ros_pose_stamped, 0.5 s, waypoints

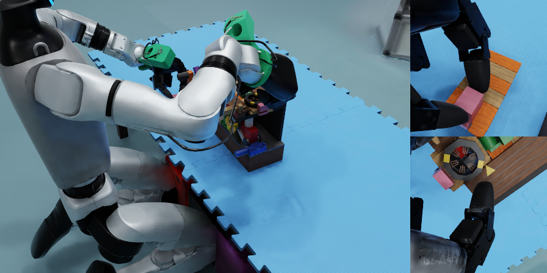R 377 -112 211, -4 56 -83, 99 -8 -10, 58, tips 2 51 128, -1 118 121, -42 46 51. L 327 159 59, -11 -61 -79, -99 6 10, 21, tips -4 -75 127, -6 -103 123, -46 -48 60. Camera -94 -681 655, 41 67 -62, 85 -53 0
right_pose: {position: {x: 0.3773, y: -0.1122, z: 0.2108}, orientation: {x: -0.711, y: -0.639, z: -0.179, w: 0.230}}
right_gripper: {position: 0.0577}
right_thumb: {thumb_x: 0.0020, thumb_y: 0.0506, thumb_z: 0.1281}
right_index: {index_x: -0.0007, index_y: 0.1183, index_z: 0.1213}
right_middle: {middle_x: -0.0422, middle_y: 0.0459, middle_z: 0.0510}
left_pose: {position: {x: 0.3274, y: 0.1589, z: 0.0591}, orientation: {x: 0.660, y: -0.676, z: 0.189, w: 0.267}}
left_gripper: {position: 0.0206}
left_thumb: {thumb_x: -0.0044, thumb_y: -0.0754, thumb_z: 0.1270}
left_index: {index_x: -0.0057, index_y: -0.1031, index_z: 0.1227}
left_middle: {middle_x: -0.0461, middle_y: -0.0478, middle_z: 0.0600}

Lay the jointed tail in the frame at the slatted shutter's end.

right_pose: {position: {x: 0.3398, y: -0.1325, z: 0.2199}, orientation: {x: -0.590, y: -0.605, z: -0.271, w: 0.461}}
right_gripper: {position: 0.0645}
right_thumb: {thumb_x: 0.0020, thumb_y: 0.0507, thumb_z: 0.1280}
right_index: {index_x: -0.0006, index_y: 0.1180, index_z: 0.1212}
right_middle: {middle_x: -0.0422, middle_y: 0.0459, middle_z: 0.0509}
left_pose: {position: {x: 0.2149, y: 0.0818, z: 0.1276}, orientation: {x: 0.405, y: -0.842, z: 0.126, w: 0.333}}
left_gripper: {position: 0.0000}
left_thumb: {thumb_x: -0.0044, thumb_y: -0.0752, thumb_z: 0.1271}
left_index: {index_x: -0.0057, index_y: -0.1033, index_z: 0.1227}
